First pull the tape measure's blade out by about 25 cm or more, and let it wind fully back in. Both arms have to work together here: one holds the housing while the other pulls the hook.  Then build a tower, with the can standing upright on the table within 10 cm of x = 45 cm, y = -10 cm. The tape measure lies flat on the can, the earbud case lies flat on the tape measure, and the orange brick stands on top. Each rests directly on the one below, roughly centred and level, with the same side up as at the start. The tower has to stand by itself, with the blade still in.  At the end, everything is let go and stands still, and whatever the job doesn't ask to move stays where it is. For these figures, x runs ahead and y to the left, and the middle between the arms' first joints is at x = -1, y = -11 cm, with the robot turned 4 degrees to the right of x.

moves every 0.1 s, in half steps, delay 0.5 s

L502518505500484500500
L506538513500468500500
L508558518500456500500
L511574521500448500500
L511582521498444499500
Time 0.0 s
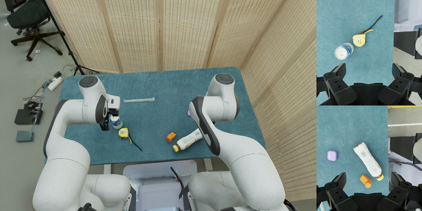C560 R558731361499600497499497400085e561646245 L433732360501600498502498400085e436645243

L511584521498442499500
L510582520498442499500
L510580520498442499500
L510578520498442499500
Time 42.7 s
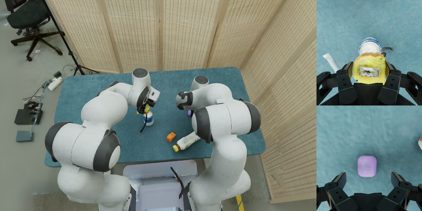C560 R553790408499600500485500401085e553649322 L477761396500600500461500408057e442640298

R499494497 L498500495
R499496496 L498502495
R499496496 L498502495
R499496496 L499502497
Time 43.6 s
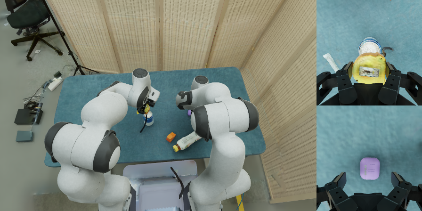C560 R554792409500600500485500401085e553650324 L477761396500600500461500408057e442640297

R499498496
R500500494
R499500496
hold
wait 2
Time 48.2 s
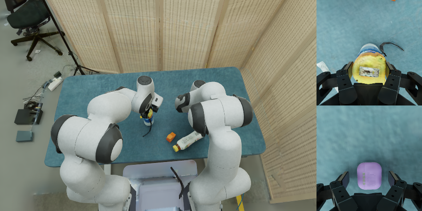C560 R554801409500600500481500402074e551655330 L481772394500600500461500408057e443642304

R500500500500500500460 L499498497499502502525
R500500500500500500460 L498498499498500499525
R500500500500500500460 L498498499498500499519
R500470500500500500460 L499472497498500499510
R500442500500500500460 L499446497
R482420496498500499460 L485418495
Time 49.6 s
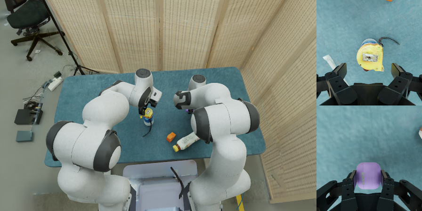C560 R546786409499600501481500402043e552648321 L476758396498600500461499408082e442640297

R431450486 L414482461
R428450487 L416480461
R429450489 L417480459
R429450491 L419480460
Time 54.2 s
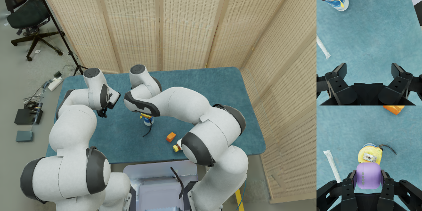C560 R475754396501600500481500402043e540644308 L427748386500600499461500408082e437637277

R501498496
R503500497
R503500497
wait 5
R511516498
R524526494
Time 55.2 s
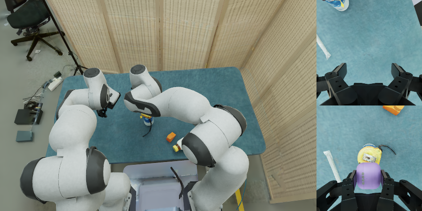C560 R475754395501600500481500402043e541644307 L427748386500600499461500408082e437637277

R528534493
R522528497
R515526499
R508522503
R505522504
R504520506
R504522508
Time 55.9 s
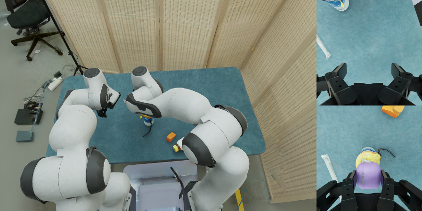C560 R478757394502600499480499402043e541644307 L427748386500600499461500408082e437637277

R503518510
R502520511
R502522511
R500518513
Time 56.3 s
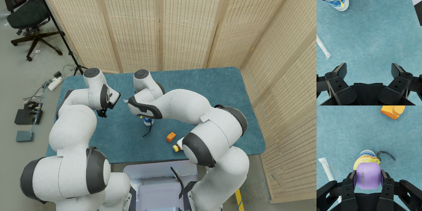C560 R480761392502600499480499402043e541644307 L427748386500600499461500408082e437637277

R499516515
R497512514
R496510516
R496510516
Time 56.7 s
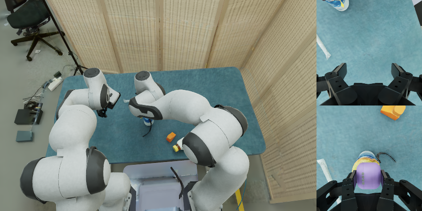C560 R480762392502600499480499402043e541644307 L427748386500600499461500408082e437637277

R496510516
R495510513
R497508509
R494506504
R493502502
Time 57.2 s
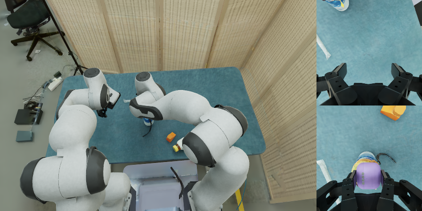C560 R481763392501600499480500402043e541644308 L427748386500600499461500408082e437637277

R494502500
R494502500
R496502501
R496502501
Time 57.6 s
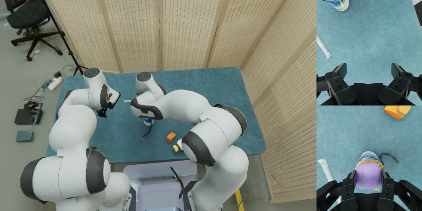C560 R481764393501600500481500402043e541644308 L427748386500600499461500408082e437637277

hold
hold
hold
hold
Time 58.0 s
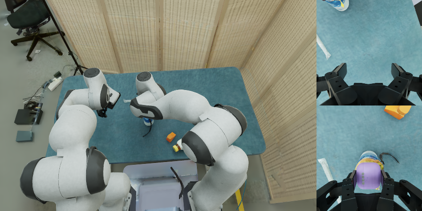C560 R481764393500600500482500402043e541645308 L427748386500600499461500408082e437637277

hold
R501502498500502500531
R501502498500502500531
R501502498500502500531
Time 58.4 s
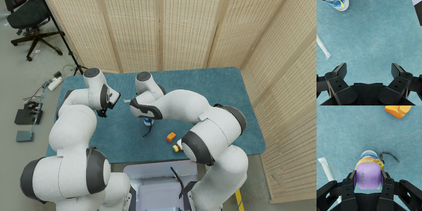C560 R480764394500600500482500402043e541645309 L427748386500600499461500408082e437637277

R500498500500502500523
R499464502499502502513
R499434502
R510416491499496502500
R524408475500490500500
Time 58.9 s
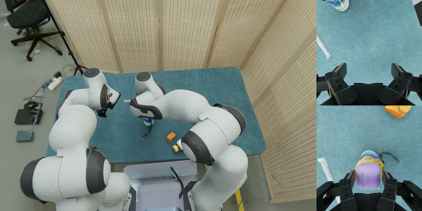C560 R480765393501600500482500402056e541645309 L427748386500600499461500408082e437637277

R544432454498476499500
R562460440498462499500
R577490428498454499500
R587508419498450499500
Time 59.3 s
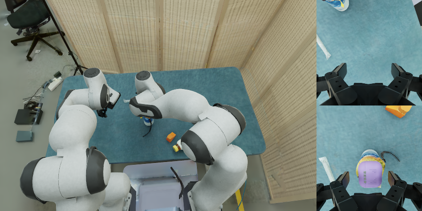C560 R480761395500600500482500402074e541644308 L427748386500600499461500408082e437637277

R587518419500448500500
R584522422501446503500
R580530425501446503500
R576534430501446503500
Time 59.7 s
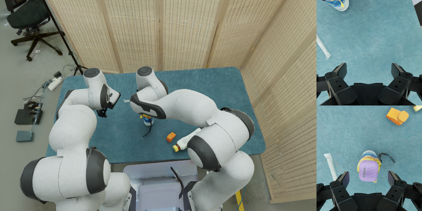C560 R483754392500600501493501400074e545642303 L427748386500600499461500408082e437637277

R573542435503446503500
R569548438503448503500
R566552441503448503500
R565554445501448503500
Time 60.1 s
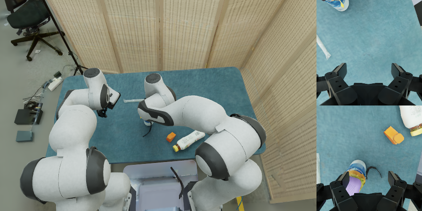C560 R495759382501600499522499402074e551639296 L427748386500600499461500408082e437637277

R549536458503462503500
R543530463503466503500
R538526467504468501500
R537524469504468501500
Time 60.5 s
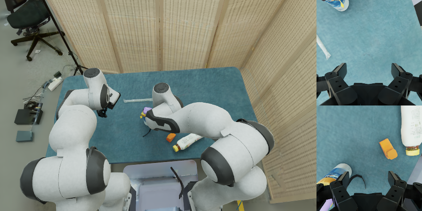C560 R504767375501600499546498411074e553638293 L427748386500600499461500408082e437637277

R531518473502474501500
R530516477502478501500
R526512480502480501500
R526512482504482501500
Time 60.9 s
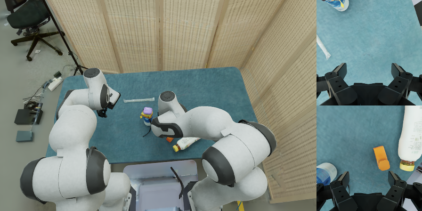C560 R509774370501600499560499420074e554638292 L427748386500600499461500408082e437637277

R523512483504484501500
R523512483502484501500
R521510482502486501500
R521510484502486501500
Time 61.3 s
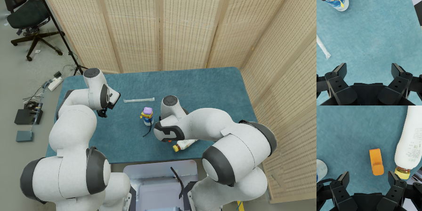C560 R512778367501600499570499428074e554638292 L427748386500600499461500408082e437637277

R517508487502488501500
R516504491502492501500
R513502492502494501500
R513500494
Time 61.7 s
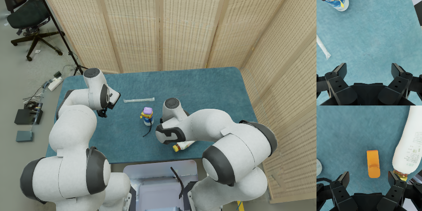C560 R514780365501600499574499433074e555638292 L427748386500600499461500408082e437637277

R510500495
R510500495
R508498495
R505498493
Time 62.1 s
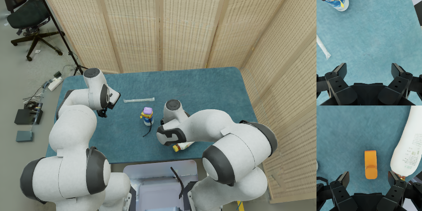C560 R515781365500600499576499435074e555638293 L427748386500600499461500408082e437637277

R500496494
R498494495
R497492497
R498494499
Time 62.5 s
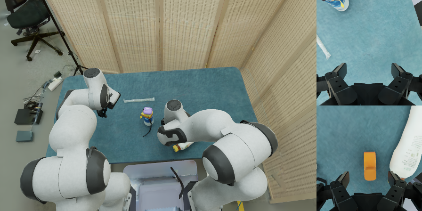C560 R517782365501600500577499436074e555638293 L427748386500600499461500408082e437637277

hold
hold
hold
hold
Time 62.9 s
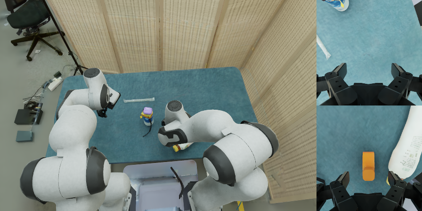C560 R516782364500600500578500437074e555638292 L427748386500600499461500408082e437637277

hold
R501522498498500499472
R501544498498500499472
R501562498498500499476
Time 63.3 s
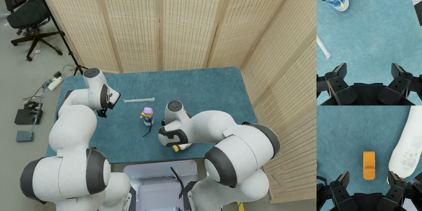C560 R516781364500600501578500437074e556638291 L427748386500600499461500408082e437637277

R499570502500500500486
R497568503
R496556505
R494546506
R491538507
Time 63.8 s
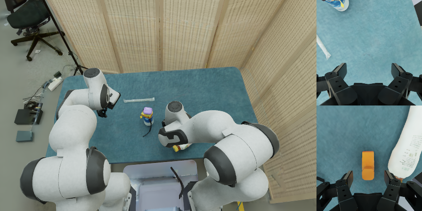C560 R517783363500600500578500437055e555638293 L427748386500600499461500408082e437637277

R490534509
R490532509
R490532509
R488532509
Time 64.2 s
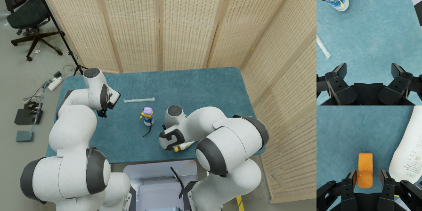C560 R518791363501600500578500437046e551640300 L427748386500600499461500408082e437637277

R488530509
R488524510
R488520510
R486516510
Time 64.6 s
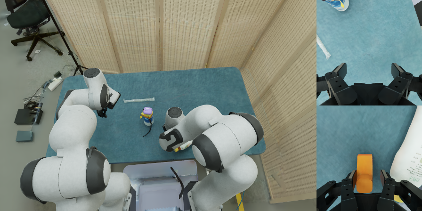C560 R518794362501600501578500437046e549641303 L427748386500600499461500408082e437637277

R486512510
R486512510
R487512508
R489512507
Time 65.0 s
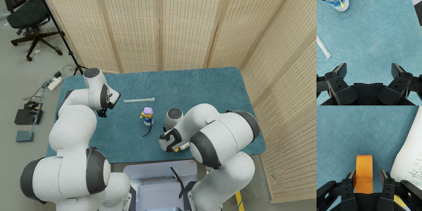C560 R518797362501600501578500437046e547642305 L427748386500600499461500408082e437637277

R492510504
R495506502
hold
hold
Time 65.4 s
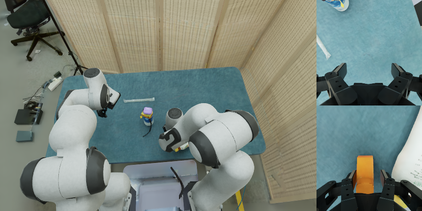C560 R518797363500600501578500437046e546642306 L427748386500600499461500408082e437637277

R502496501
R503496499
R503496499
R503496499
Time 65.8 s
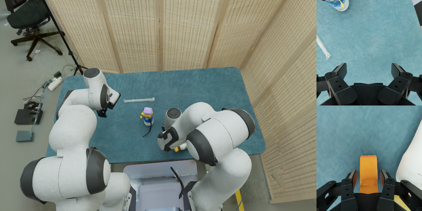C560 R516799364500600500578500437046e545643307 L427748386500600499461500408082e437637277

R503496499
R503496499
R503496499
R503496499
R503496499
R503496499
hold
R501498496
R501500496
R501500496
R501500496498500499460
R501500498498500499460
R501500498498500499460
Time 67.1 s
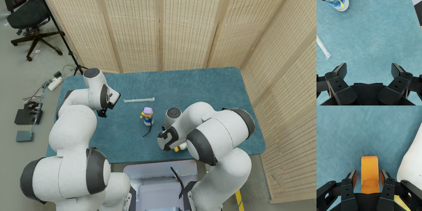C560 R516798364500600501577500437046e545643308 L427748386500600499461500408082e437637277

R501500498498500499468
R501472498498500499471
R501442498498500499471
R494400504500500500471
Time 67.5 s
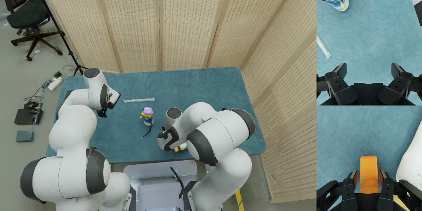C560 R517798364500600500577500437032e545643307 L427748386500600499461500408082e437637277

R492366510
R475352521
R464350529
R453374536
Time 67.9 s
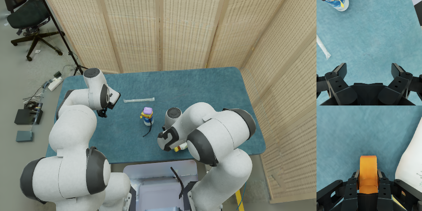C560 R517797363500600499578499437029e547642304 L427748386500600499461500408082e437637277

R450402539
R447424540502504494490
R446438542500504494490
R441444545500504494490
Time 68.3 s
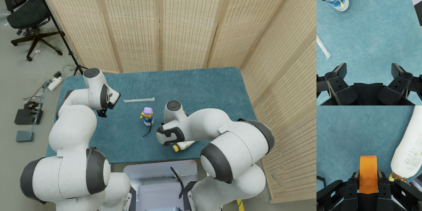C560 R513778365498600498578500438029e555638292 L427748386500600499461500408082e437637277

R439446546500504494490
R433452550499504496490
R430458553499506496490
R424466558499506496490
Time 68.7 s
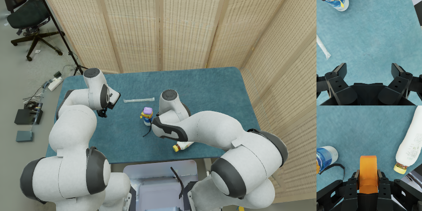C560 R507764369498600500579502438029e559637284 L427748386500600499461500408082e437637277

R421474559498506495490
R438490548498506495490
R441496547498506495490
R446502544498506495490
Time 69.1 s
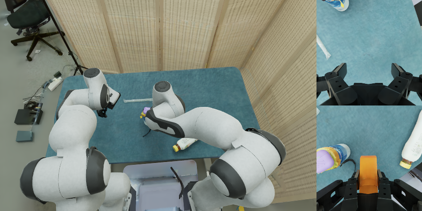C560 R499754374498600500579502439029e558637285 L427748386500600499461500408082e437637277

R446502542498506495490
R455502537499506496490
R459504532499508496490
R464504529499508496490
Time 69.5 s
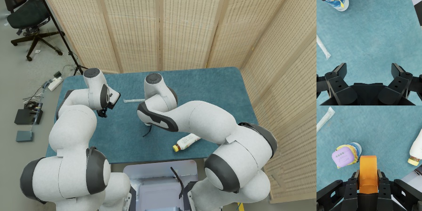C560 R490748379498600501579502439029e554638289 L427748386500600499461500408082e437637277

R469506527499508496490
R471506528499506496490
R472506526499506496490
R472508524499506496490
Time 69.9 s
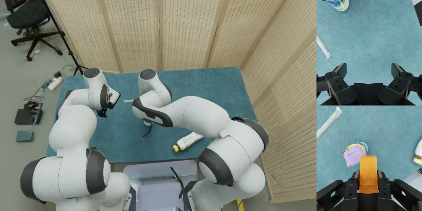C560 R484747383498600500580502439029e551639294 L427748386500600499461500408082e437637277

R472508524499506496490
R477508522499506496490
R482510519499506496490
R486512516499508496490
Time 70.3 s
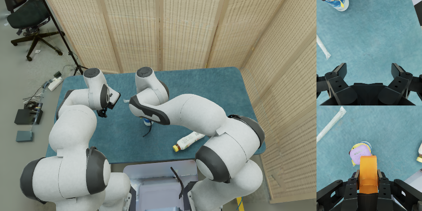C560 R481746385498600500579502439029e549640296 L427748386500600499461500408082e437637277

R488512515499508496490
R489512513499508496490
R489512513499506496490
R491512514499504496490
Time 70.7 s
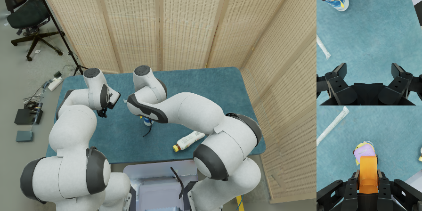C560 R479745386498600500580502439029e548640297 L427748386500600499461500408082e437637277

R496508511
R501504509
R506500506
R507498505
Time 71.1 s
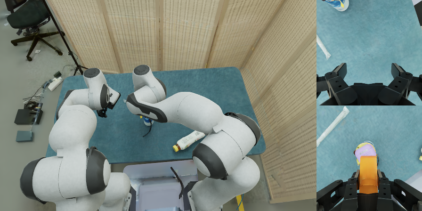C560 R478745387498600500578501438029e547640299 L427748386500600499461500408082e437637277

R506496500
R504496499
R501498496
R501498496
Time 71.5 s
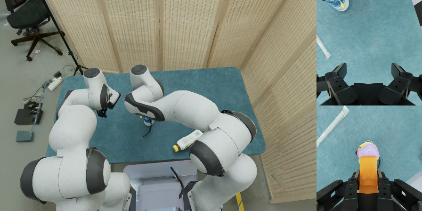C560 R476747388499600499578500437029e545641301 L427748386500600499461500408082e437637277

R501498496
R503498497
R503498497
R503498497
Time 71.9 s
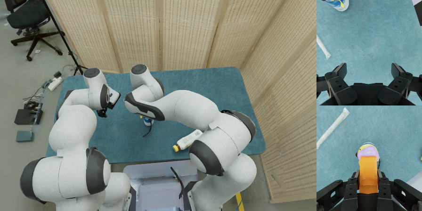C560 R477747389500600500578500437029e545641301 L427748386500600499461500408082e437637277

R503498497
R503498497
R503500497
hold
R503502497
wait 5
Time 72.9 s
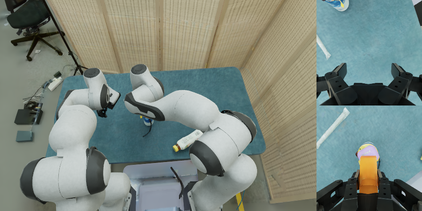C560 R477746389500600500578500437029e545641300 L427748386500600499461500408082e437637277

hold
R506514513
R513526522
R518534528
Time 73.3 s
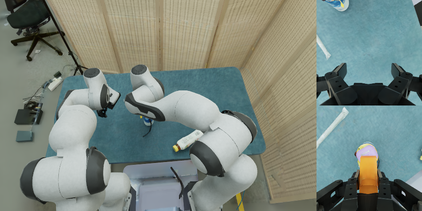C560 R478746388500600499578500437029e545641300 L427748386500600499461500408082e437637277

R511532527
R504536525
R499536521
R496536518
R496534516
R496532516
R496526516
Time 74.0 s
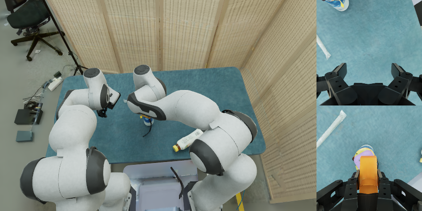C560 R481750390500600499577499436029e545641301 L427748386500600499461500408082e437637277

R496524516
R496524518
R496522516
R496518516
